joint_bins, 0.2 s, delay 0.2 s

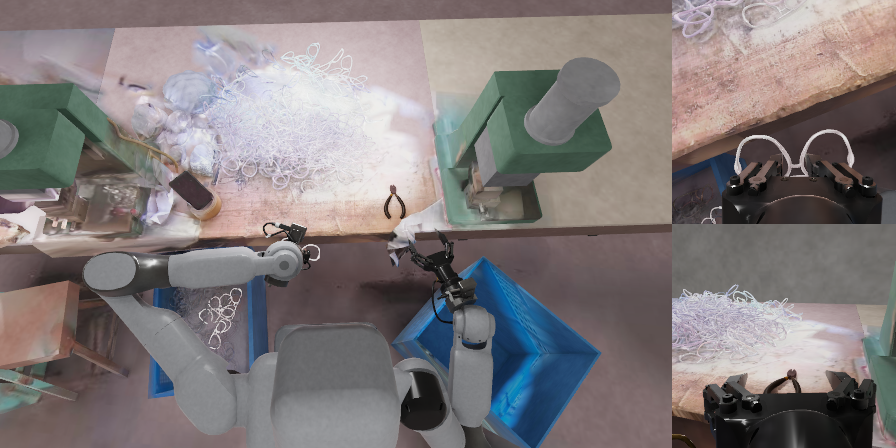R joints -98 65 71 136 38 -34 -27, 415 -310 144, 92 29 -25, 29 -96 -2, 88. L joints -43 -49 74 -126 -157 22 -74, 404 71 61, 37 -5 -93, -35 -93 -9, 24. Camera 79 -38 1154, 35 -1 -94, -3 -100 0

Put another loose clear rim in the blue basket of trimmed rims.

128 128 128 128 128 128 128 255 128 142 135 121 132 136 130 0
